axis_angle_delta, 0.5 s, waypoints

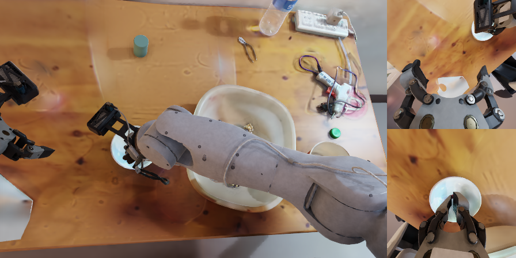R 402 192 36, 20 27 -94, 81 -59 0, 2. L 392 391 187, 42 -39 -82, -69 -73 0, 121. Camera 142 205 874, 34 -19 -92, -4 -98 18

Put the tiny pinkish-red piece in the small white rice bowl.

right position: -0.1 0.1 -0.6; rotation: 0.70 -0.67 0.24 0.1; gripper: 1.3
left position: 0.0 0.0 0.0; rotation: 0.99 0.00 0.16 0.1
